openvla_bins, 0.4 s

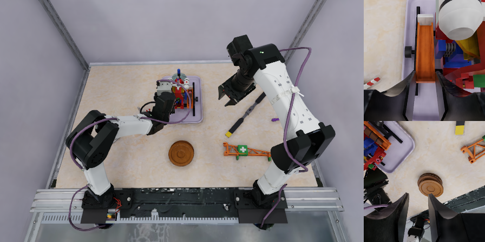R 159 -79 731, -4 24 97, 63 76 -16, 30. L -72 -88 940, 2 -59 81, 100 -2 -4, 29. Camera 855, -2 -49 -87

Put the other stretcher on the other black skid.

128 128 128 128 128 128 89 126 131 133 143 128 129 0
